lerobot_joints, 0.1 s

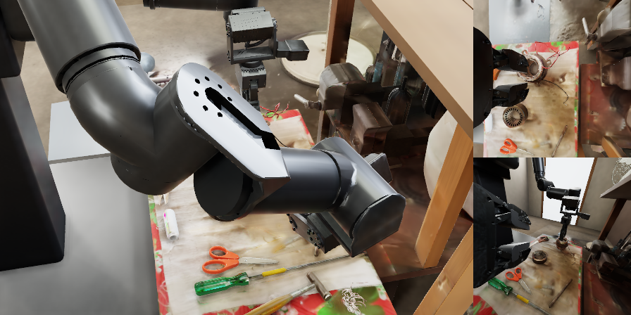R joints -37 -57 63 -78 -70 49 60, 294 -190 246, -19 88 -43, 30 -37 -88, 34. L joints -15 7 -13 -78 76 77 66, 336 127 109, 0 0 -100, 1 -100 0, 28. Camera 102 -855 923, 15 72 -68, 98 -20 0
{"right_j1.pos": -36.7, "right_j2.pos": -57.0, "right_j3.pos": 63.3, "right_j4.pos": -78.2, "right_j5.pos": -69.5, "right_j6.pos": 48.9, "right_j7.pos": 60.1, "right_grip.pos": 41, "left_j1.pos": -15.0, "left_j2.pos": 6.9, "left_j3.pos": -12.8, "left_j4.pos": -77.8, "left_j5.pos": 75.9, "left_j6.pos": 77.5, "left_j7.pos": 66.5, "left_grip.pos": 33}

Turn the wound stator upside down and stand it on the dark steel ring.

{"right_j1.pos": -36.7, "right_j2.pos": -57.0, "right_j3.pos": 63.3, "right_j4.pos": -78.2, "right_j5.pos": -69.5, "right_j6.pos": 48.9, "right_j7.pos": 60.1, "right_grip.pos": 41, "left_j1.pos": -15.1, "left_j2.pos": 7.3, "left_j3.pos": -13.9, "left_j4.pos": -77.1, "left_j5.pos": 74.7, "left_j6.pos": 76.7, "left_j7.pos": 64.9, "left_grip.pos": 33}
